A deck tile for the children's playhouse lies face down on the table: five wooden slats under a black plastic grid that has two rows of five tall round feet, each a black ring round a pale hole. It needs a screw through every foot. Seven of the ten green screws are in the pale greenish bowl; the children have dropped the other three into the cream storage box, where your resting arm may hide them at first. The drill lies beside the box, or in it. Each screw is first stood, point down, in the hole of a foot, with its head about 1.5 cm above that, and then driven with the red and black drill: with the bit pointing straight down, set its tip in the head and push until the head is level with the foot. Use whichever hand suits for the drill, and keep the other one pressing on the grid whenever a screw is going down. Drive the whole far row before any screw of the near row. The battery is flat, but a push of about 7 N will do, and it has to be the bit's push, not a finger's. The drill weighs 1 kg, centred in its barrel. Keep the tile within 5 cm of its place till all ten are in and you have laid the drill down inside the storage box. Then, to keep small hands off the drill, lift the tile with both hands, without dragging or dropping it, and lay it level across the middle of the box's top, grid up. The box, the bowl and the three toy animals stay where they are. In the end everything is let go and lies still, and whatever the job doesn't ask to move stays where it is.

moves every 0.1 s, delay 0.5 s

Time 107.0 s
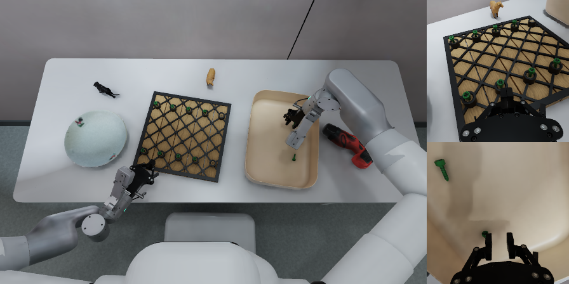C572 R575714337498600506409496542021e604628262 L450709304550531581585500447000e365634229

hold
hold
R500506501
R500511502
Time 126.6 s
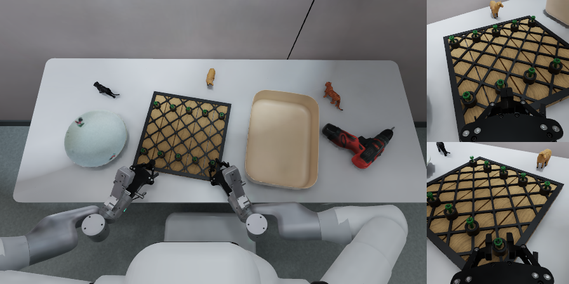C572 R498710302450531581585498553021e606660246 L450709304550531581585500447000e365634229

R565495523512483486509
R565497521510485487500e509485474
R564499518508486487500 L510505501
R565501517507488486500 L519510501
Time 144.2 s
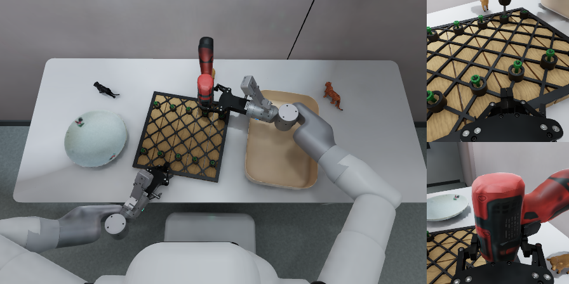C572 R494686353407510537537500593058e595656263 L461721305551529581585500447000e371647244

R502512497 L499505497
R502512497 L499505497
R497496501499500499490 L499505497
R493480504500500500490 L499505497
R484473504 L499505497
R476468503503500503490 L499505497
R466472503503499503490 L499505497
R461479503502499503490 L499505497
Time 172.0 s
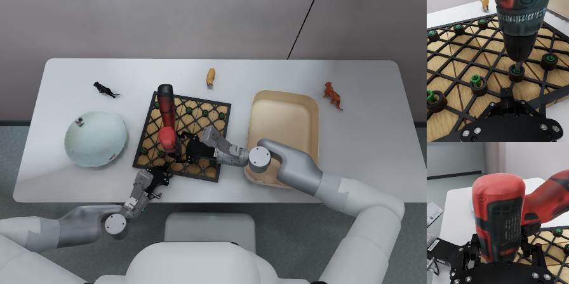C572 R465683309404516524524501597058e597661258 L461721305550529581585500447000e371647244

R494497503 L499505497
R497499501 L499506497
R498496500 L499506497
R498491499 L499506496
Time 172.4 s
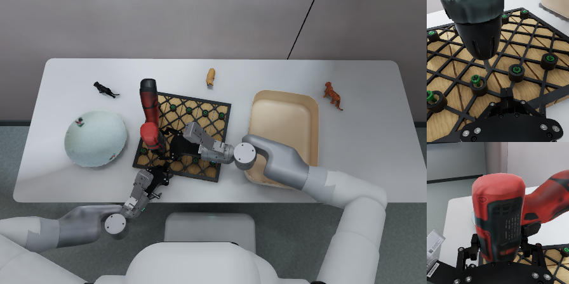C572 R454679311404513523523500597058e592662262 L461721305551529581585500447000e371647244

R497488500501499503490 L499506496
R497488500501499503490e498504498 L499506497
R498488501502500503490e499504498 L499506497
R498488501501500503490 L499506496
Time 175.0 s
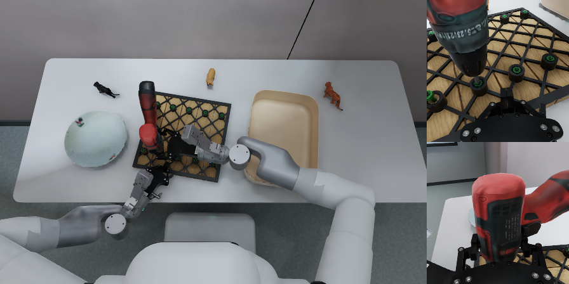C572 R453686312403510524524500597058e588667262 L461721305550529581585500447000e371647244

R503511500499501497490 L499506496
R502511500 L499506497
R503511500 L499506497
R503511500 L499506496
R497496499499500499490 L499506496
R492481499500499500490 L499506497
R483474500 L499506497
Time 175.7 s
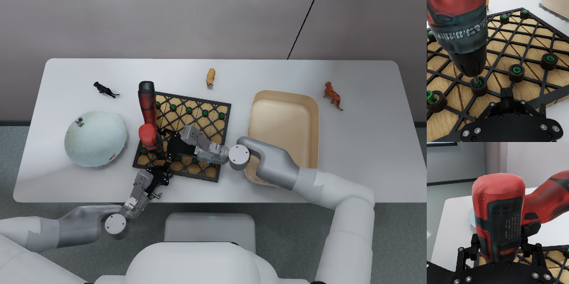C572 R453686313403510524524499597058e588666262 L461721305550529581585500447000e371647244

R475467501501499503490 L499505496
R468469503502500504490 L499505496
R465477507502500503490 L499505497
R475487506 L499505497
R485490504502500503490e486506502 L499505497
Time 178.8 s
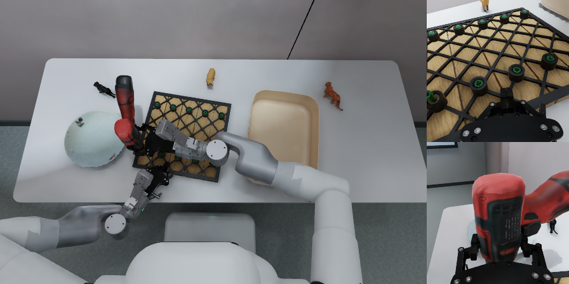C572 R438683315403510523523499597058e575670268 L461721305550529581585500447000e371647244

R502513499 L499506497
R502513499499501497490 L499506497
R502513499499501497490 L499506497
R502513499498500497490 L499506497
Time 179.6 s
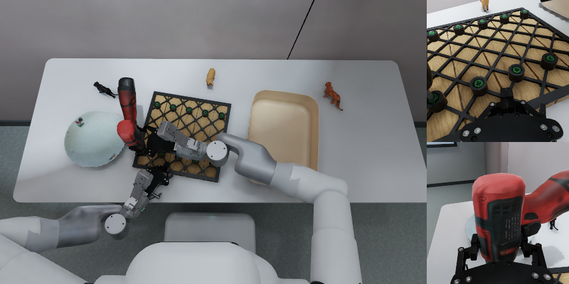C572 R438686316403510524524499597058e574670267 L461721305550529581585500447000e371647244

R500504500 L499506497
R497495500 L499506497
R507485502497501492490 L499506497
R517475503496502488490 L499506497
R537473506496504484490 L499506497
R550472508495506482490 L499506497
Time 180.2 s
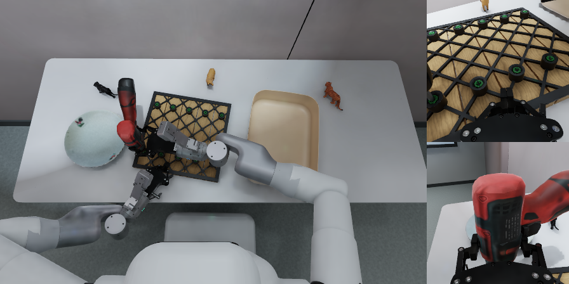C572 R438686316403511524524500597058e575669268 L461721305550529581585500447000e371647244

R557476509496507482490 L499506497
R556476507497507483490e527477494 L499506497
R556480505497507483490e523481493 L499506497
R556481506497508484490 L499506497
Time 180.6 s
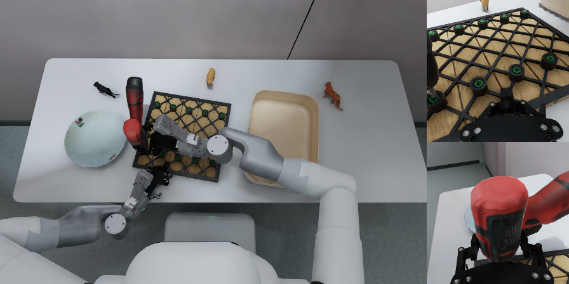C572 R446684316409532525528504596058e581663269 L461721305550529581585500447000e371647244

R556483506498509484490 L499498497
R557486505498509484490 L499490497
R557490503498509484490e519468493 L500483504498509505500
R557492504498510484490e520460492 L502477512498519510500
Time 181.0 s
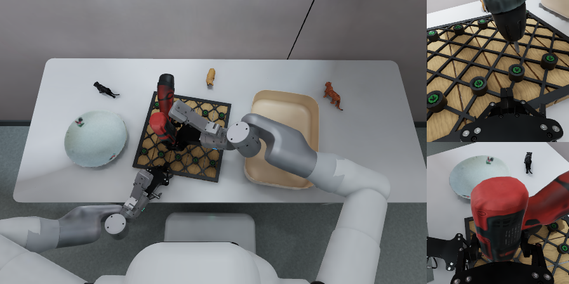C572 R474681317428563529541504591058e593651267 L461721305550529581585500447000e371646244

R559499505498511483490 L491481525497522514540
R558505503498510483490 L487486532495524515540
R558510501498510483490 L475488532492523518531
R559512502498511484490 L467487527490521519512
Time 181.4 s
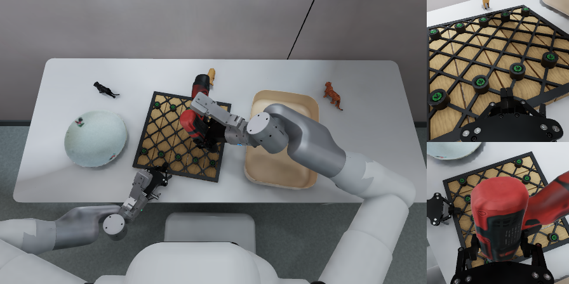C572 R499680317450581531553500585058e601641263 L461719304557537574579503438000e369641240

R558516502498511484490 L462484521488518520500
R557519500497510483490 L461486515487516522500
R554523499496509482490 L470490511488513519500
R554525500496509482490 L477497507490511517500
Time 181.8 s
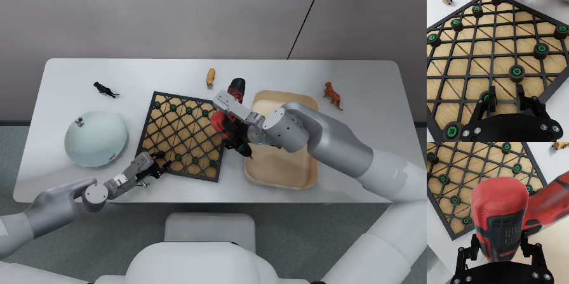C572 R523684315476592530564492576058e607627258 L455718311567560544549508413040e366633236

R541535502494505479490 L490499504495506510500e505501516
R529545503492502477490e461483537 L499498504499502502500e502504505
R513543503495500485490e465491532 L502500500
R508536504499499493490
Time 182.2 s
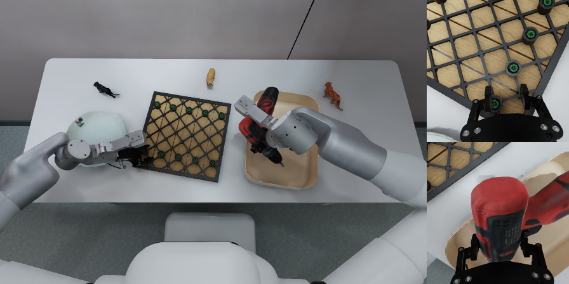C572 R543693313500597525570482569058e607618257 L442715314554582518529502404041e367629240

R503519504 L502499500
R500506500e495499504 L502499500
R500498504e495494502
R501496505
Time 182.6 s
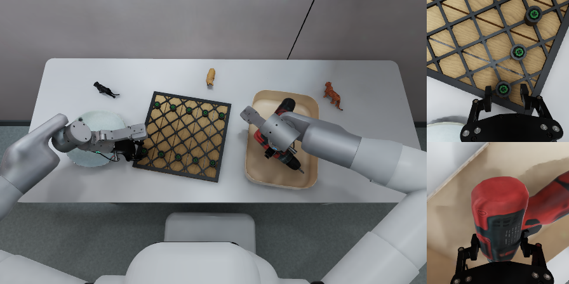C572 R555710312526595515567471568058e600614264 L439715316548587512524500403041e369629244

R501496505
R500497504
R500497503
R501498502
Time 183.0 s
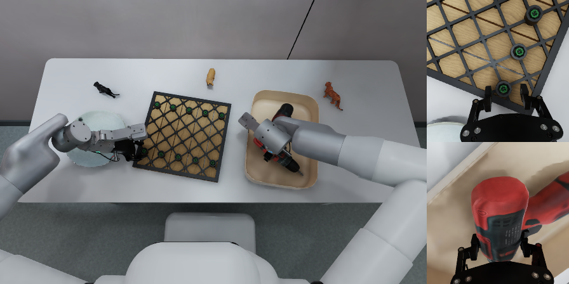C572 R555716312527595514566471569058e597615268 L439715316548587512523500403041e369629245

R500499502
R500500500
hold
R500503500
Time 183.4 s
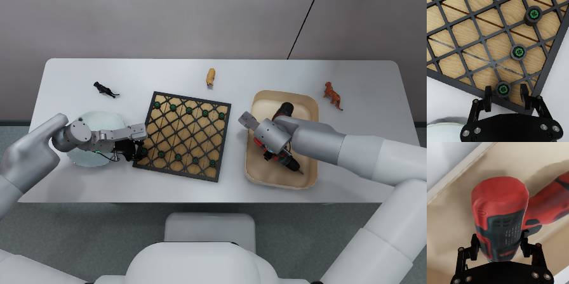C572 R555715313527595515566470569058e596614268 L439715316548587512523500403041e369629245

R500506500
R500508499e491493505
R499508499e490490505
R502506498
R503507496
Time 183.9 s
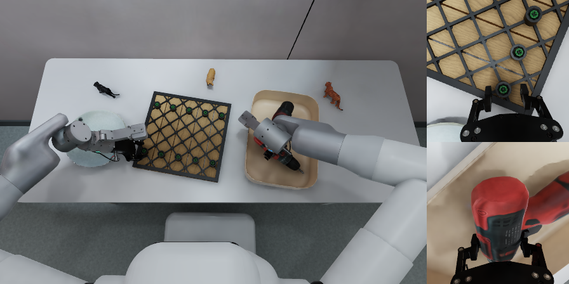C572 R555715314528595515566470569058e596613268 L439715316548587512523500403041e369629245

R502507494
R503509492
R503511490e497499502
R504511488497501499490e497499502
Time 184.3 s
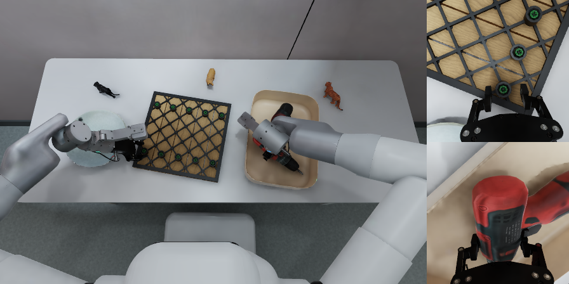C572 R555717314527595516566469569058e594612269 L439715316548587512523500403041e369629245

R500500500500500500490
hold
hold
hold
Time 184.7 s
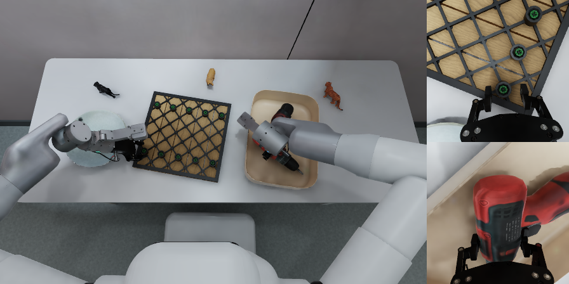C572 R554718315527595518566468568058e594612269 L439715316548587512523500403041e369629245

hold
R500501499500500500514
R500501499500500500514
R500501499500500500512
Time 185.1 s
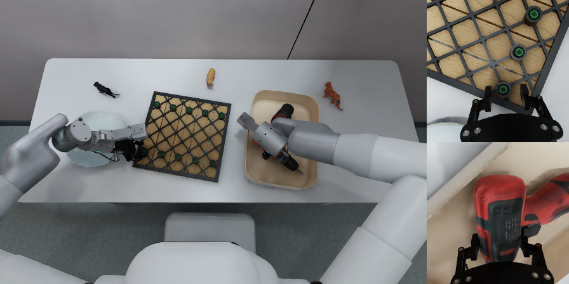C572 R554718314527594519566468568058e593611269 L439715316548587512523500403041e369629245

R500502497
R500502497
R500502497
R500502498
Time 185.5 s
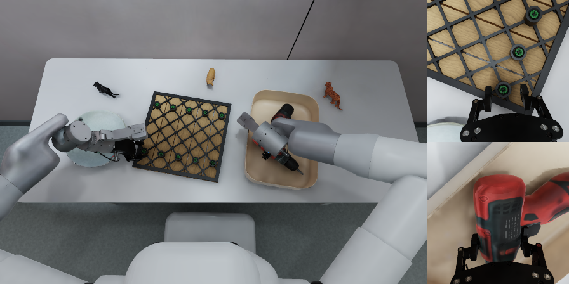C572 R554717315527594519566467568068e593611269 L439715316548587512523500403041e369629245

R501501499
R500501499
hold
hold
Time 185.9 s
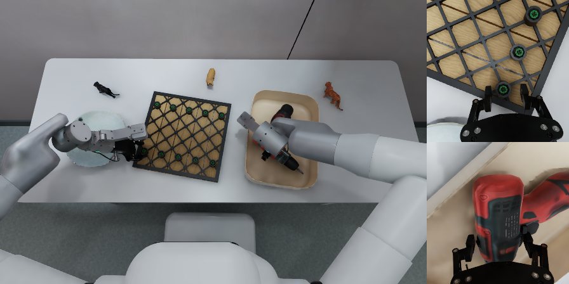C572 R554717315527594519566467568071e593611269 L439715316548587512523500403041e369629245

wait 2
R498492498
R496484497
R491473499501500501500
R487466500501500502500
R473465517505503510500
R462468532508505517500e499488495
R456479539508507519472e494496502
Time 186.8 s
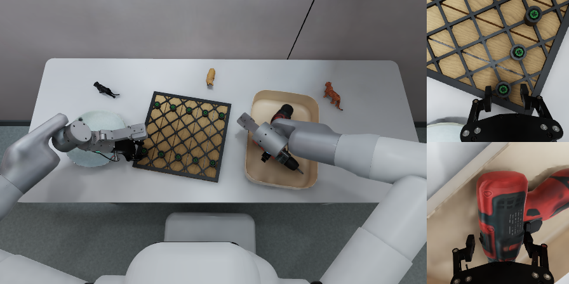C572 R553714313527595518566469568071e593608268 L439715316548587512523500403041e369629245

R455488542508506517472
R454501540507505516481
R454509539507505516495
R455516537507505516500
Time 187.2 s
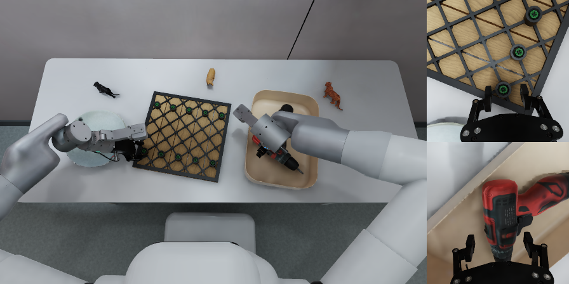C572 R543703318514597521573475564071e592605268 L439715316548587512523500403041e369629245

R456520536507505515500
R463527531505505514500e487538515
R469531526504505513500e489541511
R484521513502504508500
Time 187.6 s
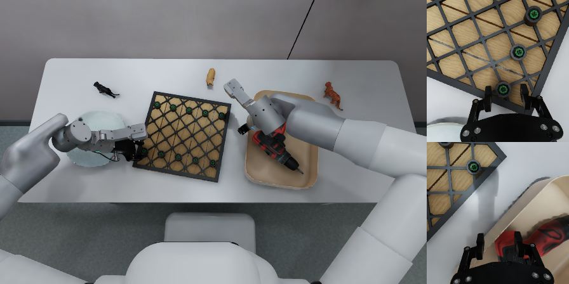C572 R525702336494594533582486555043e588609272 L439715316548587512523500403041e369629245

R495507503
R499498503
R500498502
R500498502
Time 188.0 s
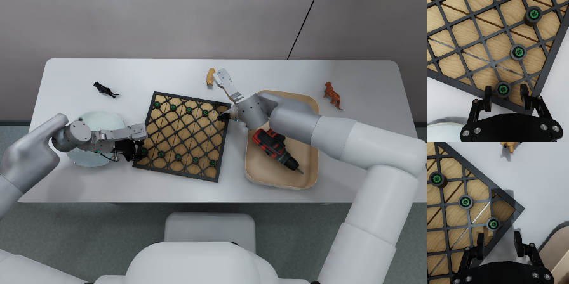C572 R510712350478587543588498548043e583619277 L439715316548587512523500403041e369629245

R500498502
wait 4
R501505500 L500505501
R501510500 L501509502
R501513499 L499510503
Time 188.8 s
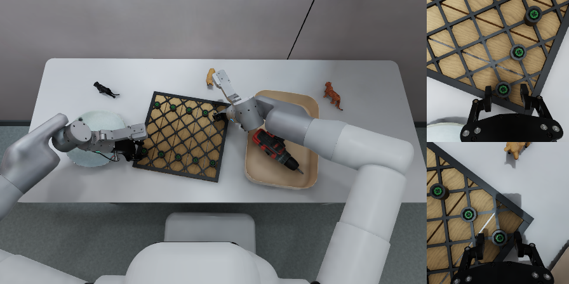C572 R508714350476587544588500547043e582624278 L439715316548587512523500403041e369629245

R500510498 L498508502
R499508498 L498508502
R499509499 L498509502
R499510498 L497509501
R499510498 L497509501
R499507498499499499460 L497506501500499501460
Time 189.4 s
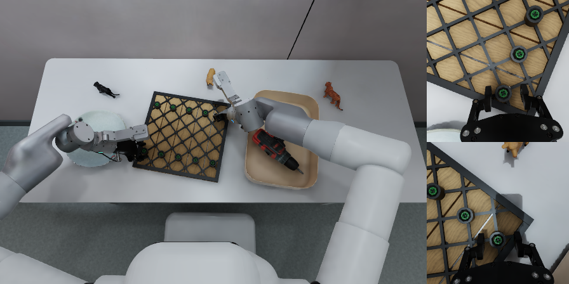C572 R509717351476587544588500547043e582625279 L440718316548587511523500403041e369629246

R500503498499499499460 L497503501500499501460
R500501499500500500471 L498501501500499500471
R501501500500500500475 L498501501500500500475
R501501500500500500475 L498501501500500500474
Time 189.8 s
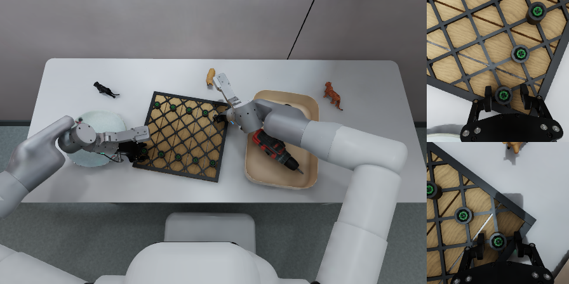C572 R508720351476587544588500547037e581627279 L440721316548587511523500403035e370630247

R501501500500500500475 L498501501500500500474
L498501500
L498501500
L498501501
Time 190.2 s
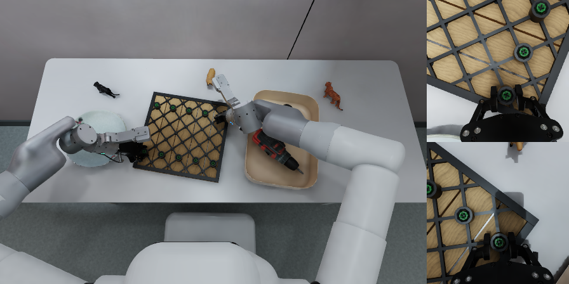C572 R508720350476587544588500547026e581627279 L440721316548587512523500403026e370630247

L498501500
L498501500
L498501500
L498501500
L498501500
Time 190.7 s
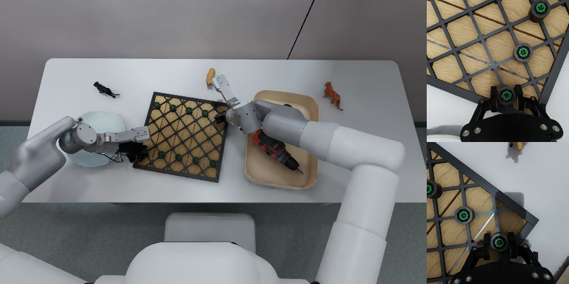C572 R508720350476587544588500547026e581627279 L440721316548587511523500403026e370630247

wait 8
R501497500 L498497500
R501493500 L498493500
R501482500 L499482501
R502472503 L501473502
R509457506 L508459504
R516449505 L515449503
R530451505 L530451502
R539459504e533489478 L540459500
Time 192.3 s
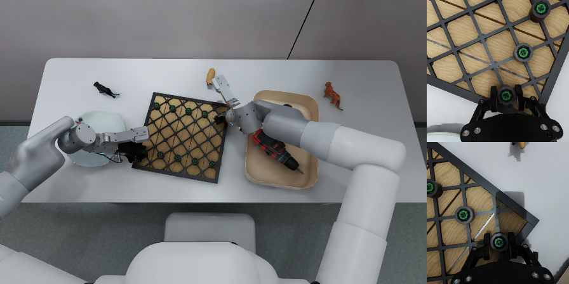C572 R508719349476587542588502548026e582625278 L439719315547587510523499403026e370629246

R547472502e535497475 L548472497
R549478502 L551479497501501500490
R553486501 L554487495
R553490501502500499490 L555491495e518509531
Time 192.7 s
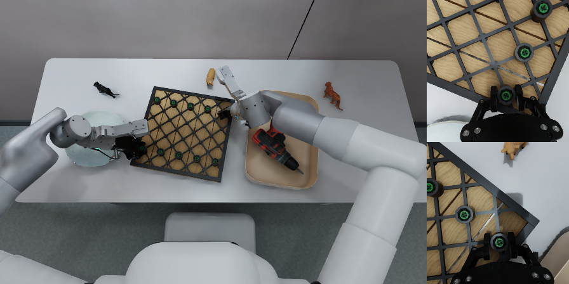C572 R513703348475587542588502548026e589619274 L445704315547588511524499403026e370627246

R554495499 L556495493e521512533
R555496499 L557498492500501499490
R554497499e522509472 L557498491
R554496500e519509473 L557498491
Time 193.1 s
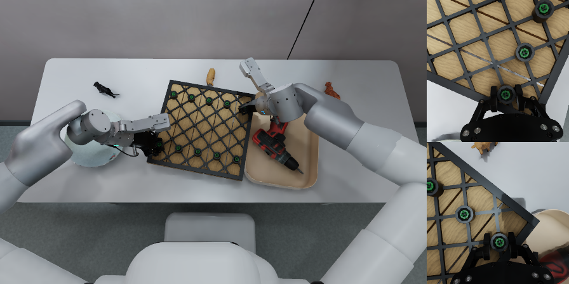C572 R535695347475587543587501549026e603617262 L466696314547588512525500403026e375626256

R553496501 L557497492
R554495501 L557497492e539500531
R554495502501501500490 L558497492e541495529
R553496502 L557497492
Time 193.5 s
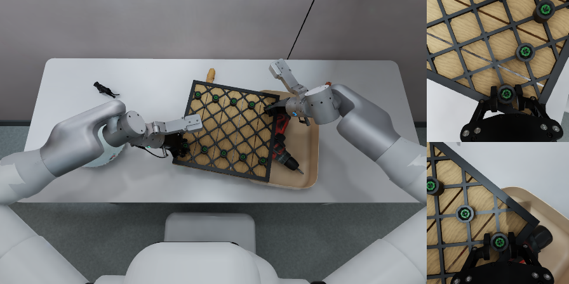C572 R556695344475587542587501549026e612618250 L487696311546588513526500403026e386630269

R553498502 L557500492501501499490
R553500501 L557501491
R539501502 L543503492e536488514
R525502504 L528504494e524483509
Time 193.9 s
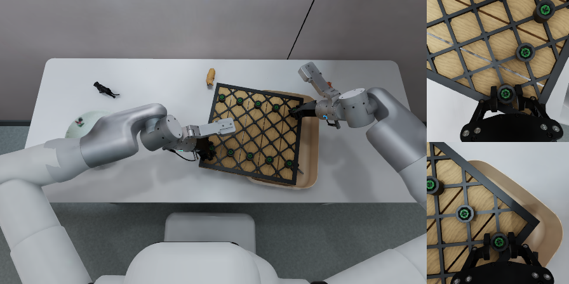C572 R575696342475588541587501550026e617620241 L506696309546588512526500403026e400633279

R509499505 L512501497
R503496504 L506498496
R500495504 L504496496
R500494504 L503496496
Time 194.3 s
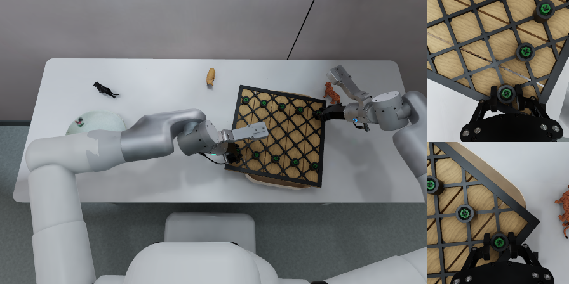C572 R594698340476588542587501549026e619621236 L525698307547587513527500404026e415633286

R500494505 L503496496
R500494505 L503496496
R500495504 L503497496
R500496504 L503497496
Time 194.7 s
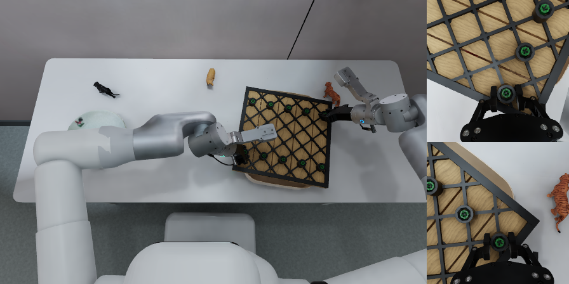C572 R597699340476588542587501549026e619622235 L527699307546588513526501403026e419630288

R500497503 L503498496
R500498502 L502499496
L501500497
hold
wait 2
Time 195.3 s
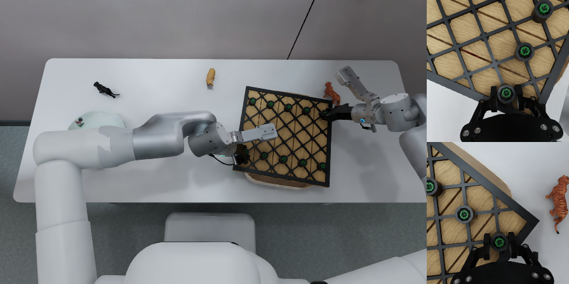C572 R597698341476587543587501549026e619622235 L528699307547587513526501403026e420630288

R500502501 L500503499
R500504501 L500505499
R500506500 L500507498
R500507499 L500507498e502491501
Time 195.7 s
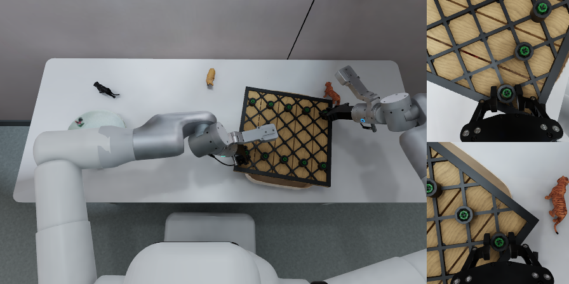C572 R597698341476587543587500549026e619622235 L528699306547587513526501403026e420630288

R500507499 L500507499e503488501
R500507499 L498505501
R500507498 L498505502
R500508498 L498506502
R500500500500500500490 L500500500
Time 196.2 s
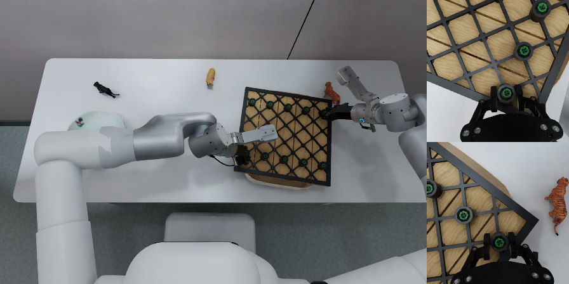C572 R597699341476587544587500549026e619622236 L529700305548587512525500403026e420630288

R500500500 L500500500500500500490
hold
hold
hold
